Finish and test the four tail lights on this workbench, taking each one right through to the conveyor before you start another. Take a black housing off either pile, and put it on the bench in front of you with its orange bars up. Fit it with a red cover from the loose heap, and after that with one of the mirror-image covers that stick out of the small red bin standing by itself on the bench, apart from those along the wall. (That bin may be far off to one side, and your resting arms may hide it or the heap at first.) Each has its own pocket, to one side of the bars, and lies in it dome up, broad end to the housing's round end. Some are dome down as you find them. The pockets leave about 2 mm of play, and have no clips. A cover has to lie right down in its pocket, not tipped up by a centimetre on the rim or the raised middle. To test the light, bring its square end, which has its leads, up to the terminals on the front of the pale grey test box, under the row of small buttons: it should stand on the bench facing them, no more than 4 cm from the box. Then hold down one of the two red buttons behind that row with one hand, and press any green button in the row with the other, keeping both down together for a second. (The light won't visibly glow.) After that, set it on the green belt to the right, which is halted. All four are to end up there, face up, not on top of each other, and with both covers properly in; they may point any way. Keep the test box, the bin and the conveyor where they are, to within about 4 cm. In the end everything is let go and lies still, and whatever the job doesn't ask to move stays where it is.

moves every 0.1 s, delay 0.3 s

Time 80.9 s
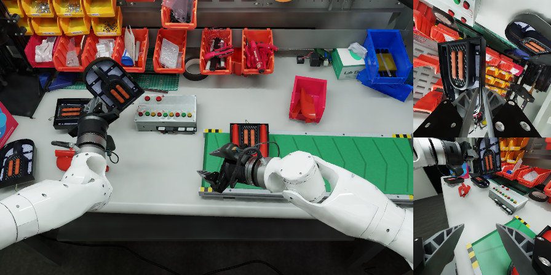C556 R489709368427551545553500585060e605671288 L414688412488509599407534486006e388636284

L506499496507512514495e489513493
L503500496507511513495
L505499496507511513496
L506499496507511513496
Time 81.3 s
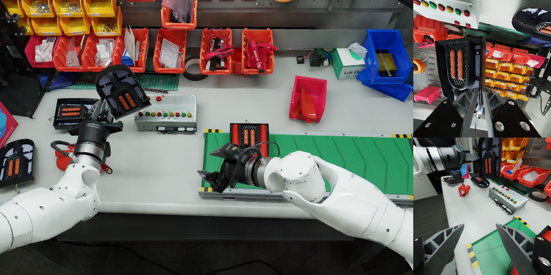C556 R489709368427551545553500585060e605671288 L419687410507498600401516507005e387638283

L507499497507511514497e491514494
L507499497508511514497e489518492
L503497497508511512497
L506496497507512512497
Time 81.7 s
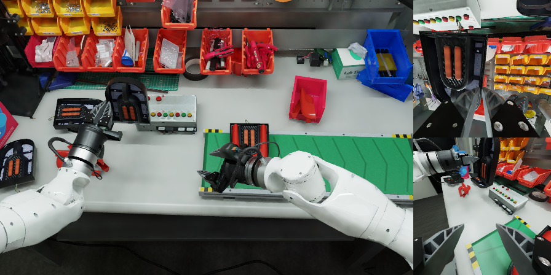C556 R489709368427551545553500585060e605671288 L424688408526492596403495525004e385640282

L506498497506511513497
L507500497506512514497e495511497
L507501497505512515497e494513496
L503499499504511514497
